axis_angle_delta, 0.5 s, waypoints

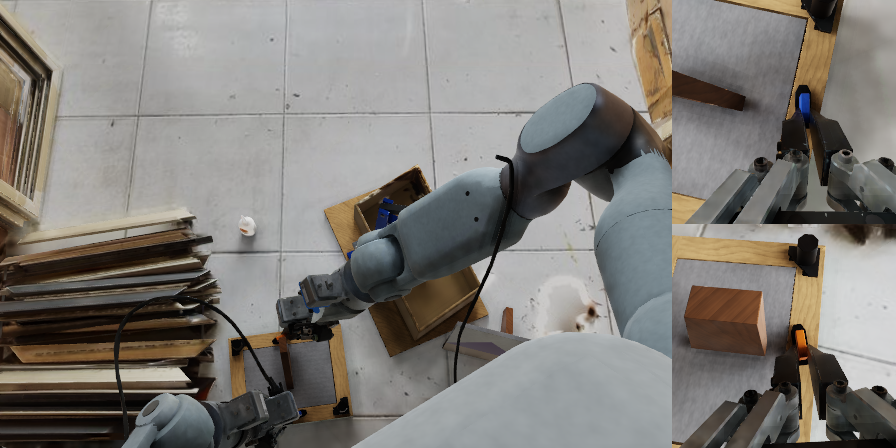R 362 -21 37, 12 54 -83, 97 -23 0, 9. L 238 35 34, -9 -47 -88, -99 16 1, 6. Camera 105 27 1190, 32 -18 -93, -50 -87 0

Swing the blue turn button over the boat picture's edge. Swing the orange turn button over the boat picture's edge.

right position: 0.0 0.1 0.0; rotation: -0.17 -0.02 0.98 20.1; gripper: 0.5
left position: -0.2 -0.1 0.1; rotation: 0.15 0.01 0.99 21.3; gripper: 0.3
